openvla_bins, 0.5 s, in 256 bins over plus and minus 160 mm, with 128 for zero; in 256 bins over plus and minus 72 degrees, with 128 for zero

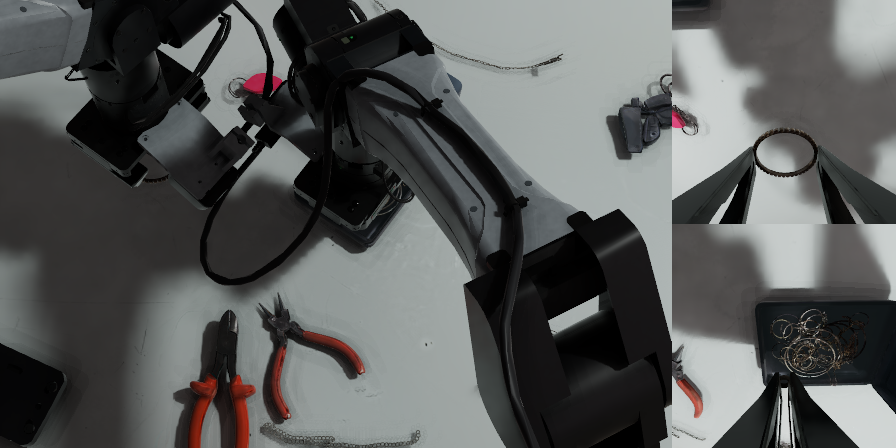R 19 -24 899, -1 33 94, 58 -77 28, 9. L -163 -65 897, 0 36 93, -60 75 -29, 54. Camera 882, 0 -35 -94

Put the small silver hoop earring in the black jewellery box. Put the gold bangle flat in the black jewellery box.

128 128 130 128 128 128 10 129 128 127 128 129 128 114
